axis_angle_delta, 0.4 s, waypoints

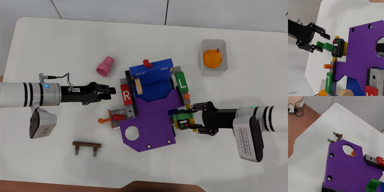R 330 -115 175, 14 72 -68, 84 28 47, 42. L 390 122 198, 19 -84 -51, -22 47 -85, 28. Camera 160 18 920, 30 1 -95, 2 -100 0

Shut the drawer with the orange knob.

right position: -0.2 -0.7 0.7; gripper: 5.6
left position: -2.3 3.5 -5.9; rotation: 0.05 0.85 0.53 38.9; gripper: 2.9
